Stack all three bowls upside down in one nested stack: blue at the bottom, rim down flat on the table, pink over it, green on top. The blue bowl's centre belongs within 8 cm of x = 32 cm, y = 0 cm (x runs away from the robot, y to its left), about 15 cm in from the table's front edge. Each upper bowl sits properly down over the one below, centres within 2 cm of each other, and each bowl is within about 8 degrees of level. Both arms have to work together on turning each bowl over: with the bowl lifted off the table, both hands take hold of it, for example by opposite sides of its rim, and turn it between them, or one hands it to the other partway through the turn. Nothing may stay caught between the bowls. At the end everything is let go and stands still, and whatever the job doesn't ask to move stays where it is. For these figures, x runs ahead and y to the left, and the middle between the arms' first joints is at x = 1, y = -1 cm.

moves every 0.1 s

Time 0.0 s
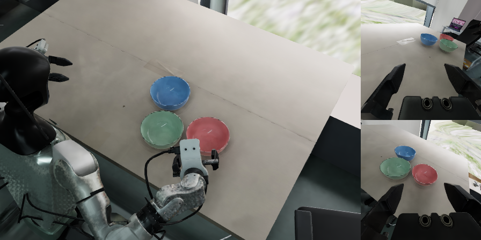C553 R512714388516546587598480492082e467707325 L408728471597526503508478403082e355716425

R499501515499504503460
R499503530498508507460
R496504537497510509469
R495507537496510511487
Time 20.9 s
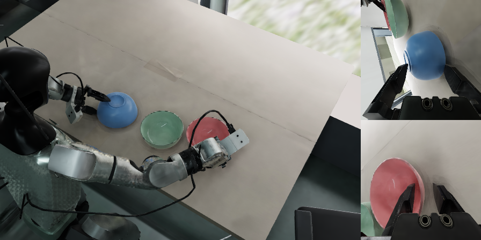C553 R535748408523581553552536422035e486703364 L437744449582557502444582497071e361720425

hold
hold
hold
hold
hold
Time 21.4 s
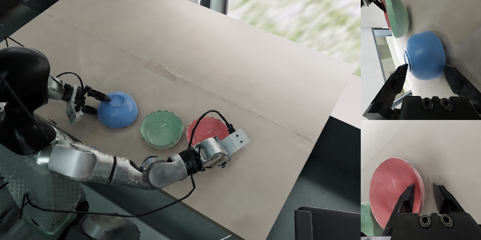C553 R535748408523581553552536422035e486703364 L437744449583556502444583497071e361720425

hold
hold
R500500501500500500465 L497498500500500500514
R500500501500500500465 L495497499500500500512
R500500501500500500479 L486496499500500500510
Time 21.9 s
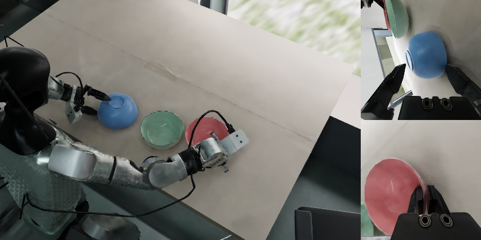C553 R535748408523582553552536422007e486703364 L436744449582557502443582498080e360720425

R501499501500500500494 L480497499
R501499501500499500494 L485497500
R501499501500499499494 L489493500
R502499499 L490491500
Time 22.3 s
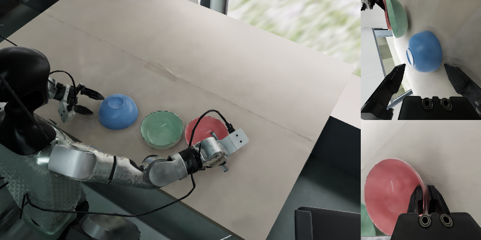C553 R535748409522582553552536423007e486703364 L431742449583556502444583498081e357718424

R502499499 L489491499
L491492499
L491493499
L491494500
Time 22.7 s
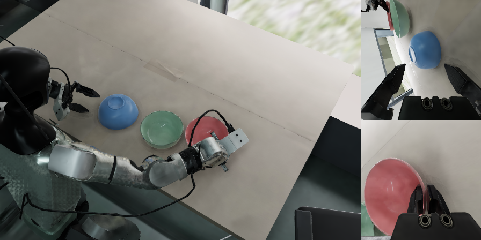C553 R535748409523582553552536423007e486703364 L428740448583556502444583498081e354716423

L491495500
L491495500
L493497500
L496498500
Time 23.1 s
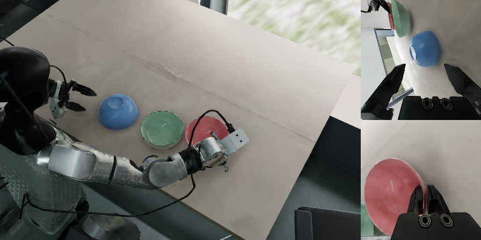C553 R535748408523581553552536423007e486703364 L427738448583556502444583498081e352714423

L497499500
L497500500
L497501500
L497502500
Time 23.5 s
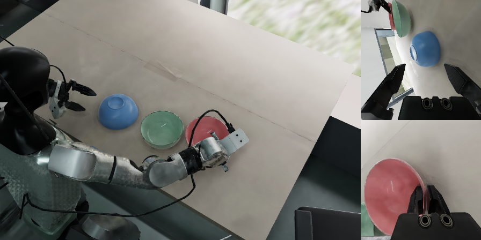C553 R535748408523582553552536423007e486703364 L426738448583556502444583498081e352714423

L498501500
hold
hold
hold
